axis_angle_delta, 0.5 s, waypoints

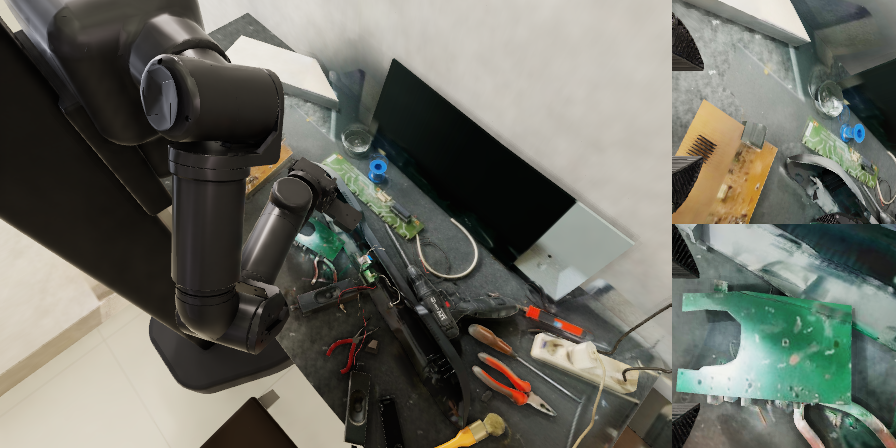R 130 -144 27, -9 19 -98, -95 -32 3, 95. L 212 259 173, 36 -61 -71, -86 -51 0, 68. Camera -115 -567 957, 30 35 -89, 75 -66 0

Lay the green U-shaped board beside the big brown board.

right position: -0.1 0.1 -1.1; rotation: 0.55 0.82 0.18 0.5; gripper: 7.9
left rotation: 0.63 -0.06 0.77 0.1; gripper: 6.8
